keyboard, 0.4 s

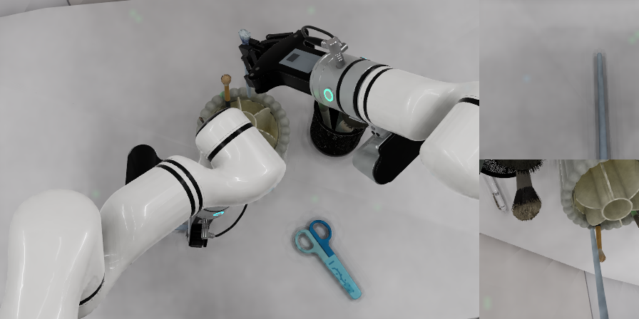R 13 763 394, -57 61 55, -72 -5 -70, 6. L -65 993 241, -19 98 1, 4 0 100, 17. Camera 1029, 0 95 32, 100 0 0

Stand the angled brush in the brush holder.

R> d2 f36 w1 j1 x6 L> a2 f15 w1 z5
